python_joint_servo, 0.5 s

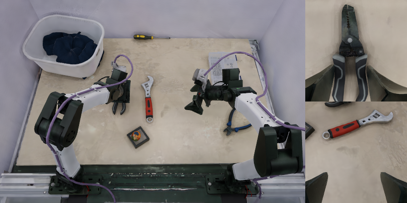R joints 5 83 52 -20 -54 -45, 318 -150 137, 29 84 -46, 94 -33 -1, 87. L joints -25 104 62 -14 -12 -17, 384 156 28, 57 -3 -82, -7 -100 -1, 52. Camera -162 15 962, 49 -1 -87, -1 -100 1
right.servo_j([0.095, 1.453, 0.908, -0.348, -0.942, -0.781])
right.gripper.move(0.087)
left.servo_j([-0.429, 1.820, 1.077, -0.243, -0.213, -0.299])
left.gripper.move(0.052)

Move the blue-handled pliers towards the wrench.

right.servo_j([0.109, 1.236, 0.757, -0.295, -0.592, -0.478])
right.gripper.move(0.088)
left.servo_j([-0.432, 1.813, 1.087, -0.260, -0.214, -0.301])
left.gripper.move(0.088)
